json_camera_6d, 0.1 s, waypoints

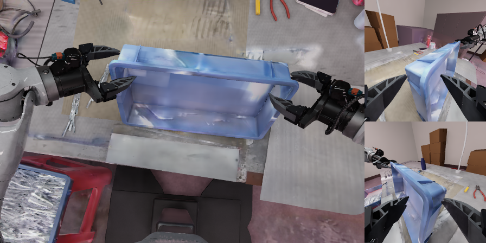R 244 -80 648, -71 -50 49, 68 -65 33, 79. L -143 -133 647, 81 -32 50, 51 80 -32, 79. Camera 850, 2 -23 -97
{"right": {"position": [0.244, -0.080, 0.648], "rotation": [-0.159, -0.571, -0.806, 0.684, -0.652, 0.327], "gripper": 0.079}, "left": {"position": [-0.143, -0.133, 0.647], "rotation": [0.294, -0.514, -0.806, 0.515, 0.796, -0.319], "gripper": 0.079}}

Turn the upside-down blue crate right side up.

{"right": {"position": [0.242, -0.101, 0.655], "rotation": [-0.150, -0.572, -0.807, 0.681, -0.651, 0.335], "gripper": 0.079}, "left": {"position": [-0.134, -0.150, 0.654], "rotation": [0.285, -0.517, -0.807, 0.505, 0.797, -0.332], "gripper": 0.079}}
